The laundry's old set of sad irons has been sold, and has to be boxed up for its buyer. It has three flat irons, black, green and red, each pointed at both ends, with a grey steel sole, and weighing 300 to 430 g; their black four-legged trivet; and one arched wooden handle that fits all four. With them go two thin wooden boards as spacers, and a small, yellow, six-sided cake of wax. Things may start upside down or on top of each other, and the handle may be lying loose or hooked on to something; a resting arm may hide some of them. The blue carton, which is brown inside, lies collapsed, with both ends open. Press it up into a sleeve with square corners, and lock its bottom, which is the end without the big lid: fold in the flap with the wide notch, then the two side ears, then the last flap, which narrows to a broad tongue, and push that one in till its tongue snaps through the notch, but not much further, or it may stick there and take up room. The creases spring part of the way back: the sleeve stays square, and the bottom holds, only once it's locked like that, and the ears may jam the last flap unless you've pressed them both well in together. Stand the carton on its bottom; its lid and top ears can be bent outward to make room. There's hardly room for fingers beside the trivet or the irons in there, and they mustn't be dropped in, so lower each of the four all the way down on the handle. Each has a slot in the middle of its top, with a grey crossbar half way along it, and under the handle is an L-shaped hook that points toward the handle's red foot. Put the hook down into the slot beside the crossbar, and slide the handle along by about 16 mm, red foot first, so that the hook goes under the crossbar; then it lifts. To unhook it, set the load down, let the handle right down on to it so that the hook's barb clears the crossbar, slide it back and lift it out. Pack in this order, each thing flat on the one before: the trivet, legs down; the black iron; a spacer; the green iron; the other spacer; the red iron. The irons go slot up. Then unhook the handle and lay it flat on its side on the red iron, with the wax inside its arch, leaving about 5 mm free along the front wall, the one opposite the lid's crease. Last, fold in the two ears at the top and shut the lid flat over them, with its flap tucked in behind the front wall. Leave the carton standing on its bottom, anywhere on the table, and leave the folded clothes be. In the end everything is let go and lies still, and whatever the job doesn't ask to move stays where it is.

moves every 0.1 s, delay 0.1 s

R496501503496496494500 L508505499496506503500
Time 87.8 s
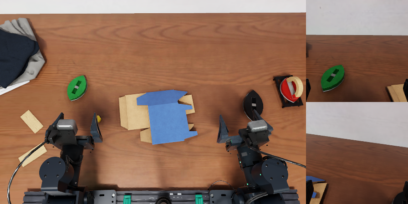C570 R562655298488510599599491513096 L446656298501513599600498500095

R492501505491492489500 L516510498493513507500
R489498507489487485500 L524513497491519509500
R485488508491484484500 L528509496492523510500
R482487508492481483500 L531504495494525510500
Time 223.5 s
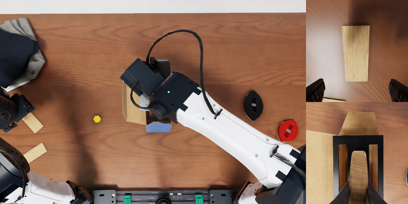C570 R504654312498591542600501504016 L389685303493600506569501573066

R499509501
R499508501499500498490
R499506501499500499490
R499507501498500498490
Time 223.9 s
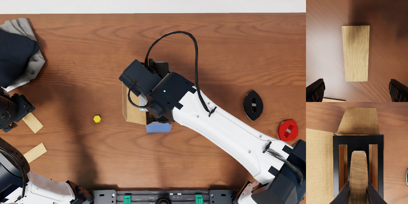C570 R503657312500591540600498504016 L389685303493600506569501573066

R499508501
R499507501
R500506500
R500506500
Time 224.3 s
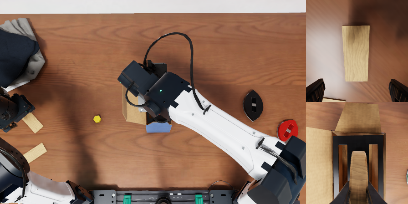C570 R503660312501592539600497504016 L389685303493600506569501573066

R501507499
R500507500
R500507499
R501507499
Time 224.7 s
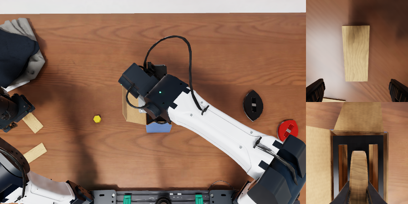C570 R503662312501592539600497504016 L389685303493600506569501573066

R501507499
R500506499
R500506500
R500506500
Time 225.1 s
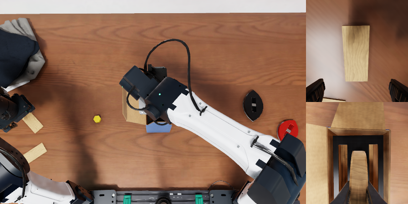C570 R503665312501592539600497504016 L389685303493600506569501573066

R500506499
R501507499
R500508499500500501490
R500507499
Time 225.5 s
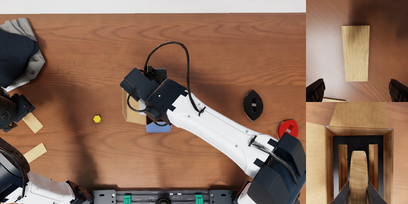C570 R503667312501592539600497504016 L389685303493600506569501573066

R501507499
R500507499
R500506499
R500506499
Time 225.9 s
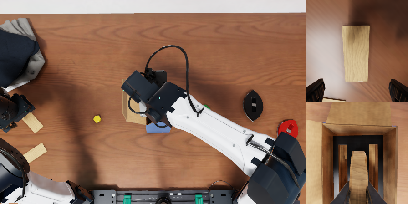C570 R504670312501592539600497504016 L389685303493600506569501573066

R500507500
R500507500
R500508499
R500509499
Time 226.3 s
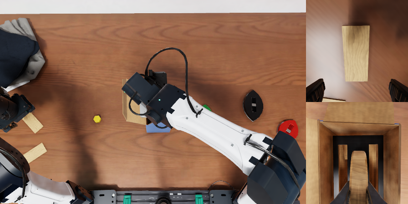C570 R503672312501592540600498504016 L389685303493600506569501573066

R501509499
R501509499
R500509499500500501490
R500508499
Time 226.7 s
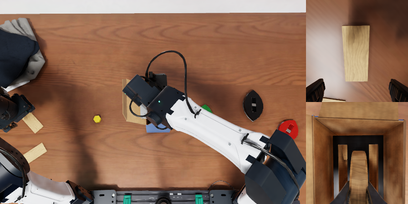C570 R504675312500592540600498504016 L389685303493600506569501573066

R501509499
R500508499
R500507500
R500509499
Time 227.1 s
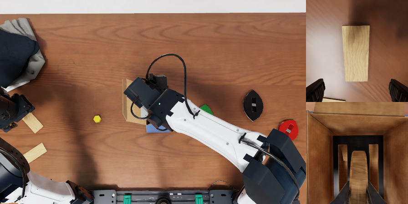C570 R504677312500592540600498504016 L389685303493600506569501573066

R500510499
R501509499
R501509499
R500508499
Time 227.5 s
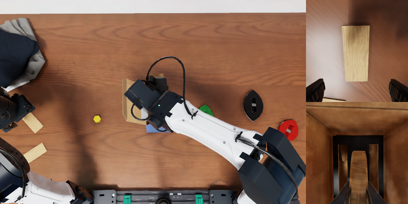C570 R504680311500592540600498504016 L389685303493600506569501573066

R500508499
R500508499
R500508499
R500507500
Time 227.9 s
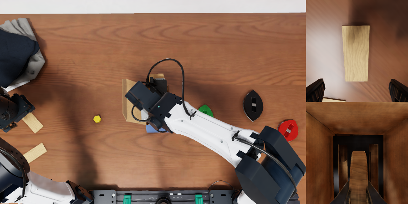C570 R504682311500592540600498504016 L389685303493600506569501573066

R500508499
R499508499
R500509499
R501511498
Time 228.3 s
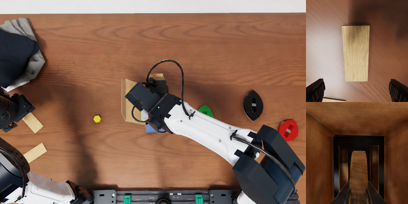C570 R503683312499591541600499504016 L389685303493600506569501573066

R500500500500500500490
R500500500
hold
hold
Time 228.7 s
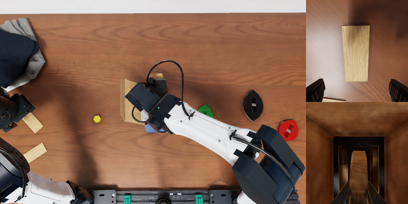C570 R503684312499591542600499504016 L389685303493600506569501573066

R500502499
R500504499
R500505499498500499490
R501507498
R501508498
R501510498498500498490
R501510498498500498490
R500500500500500500490
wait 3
R500501502
R500501504
R500501505498500500490
R499501507
R498501510
R497500511
R499501511
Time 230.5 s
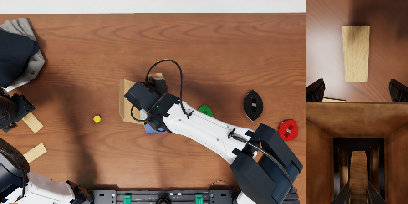C570 R503684313500591542600499503016 L389685303493600506569501573066

R499501511
R499501512
R498500511
R498500508
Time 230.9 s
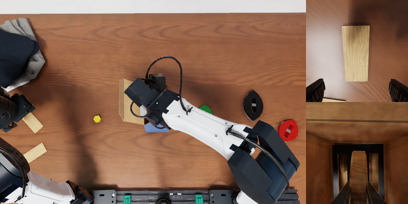C570 R503684316500591542600499503016 L389685303493600506569501573066

R498500506
R498500505
R498501504
R498500504
R498500504
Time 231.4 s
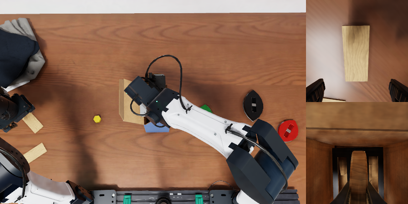C570 R503684316500591542600498503016 L389685303493600506569501573066

R499500504
R499500502
hold
hold
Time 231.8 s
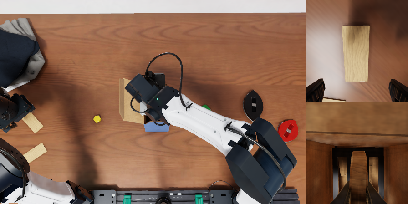C570 R503684317499591541600499504016 L389685303493600506569501573066

hold
R499491501502500502490
R498482502504500504490
R498481502504500504490
R498480502504500504490
R498480502504500504490
R498480502504500504490
R497474499503500503490
R496469496502500502490
R495467496501500501490
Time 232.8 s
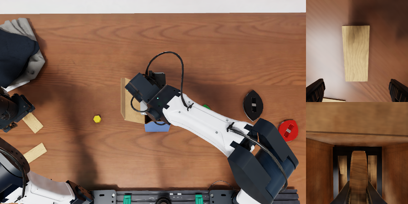C570 R503682317499591540600499504016 L389685303493600506569501573066

R496471495500500500490
R496455497
R495438499502501502490
R509437495504499504490
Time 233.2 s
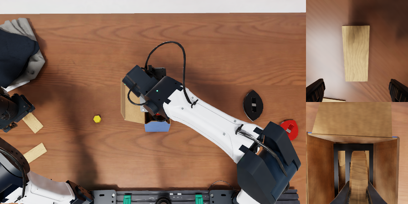C570 R504672316503593537600495504016 L389685303493600506569501573066

R527446487504497505490
R539467480501497503490
R544488478499497500490
R543506475497497498490
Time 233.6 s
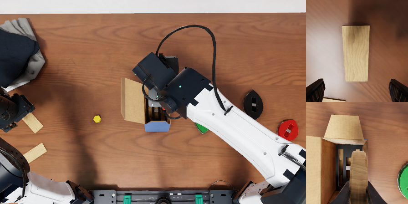C570 R511654314498591542600500505016 L389685303493600506569501573066

R530512479496497498490
R529509480497497499490
R532508480498498500490
R539508477
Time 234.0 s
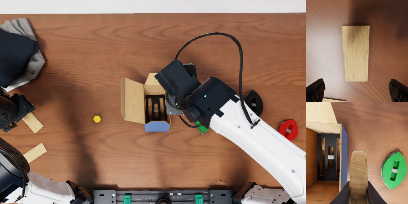C570 R523656308499592539600498506016 L389685303493600506569501573066

R528506482
R528507482
R531511480498499500490
R539512476497501500490
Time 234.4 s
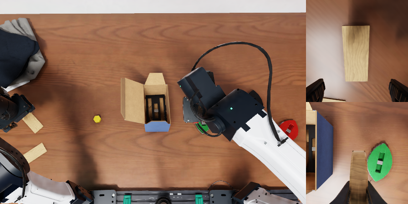C570 R534656303499592539600499505016 L389685303493600506569501573066

R527509481
R527510481498500500490
R531513478497502500490
R538514475497503500490
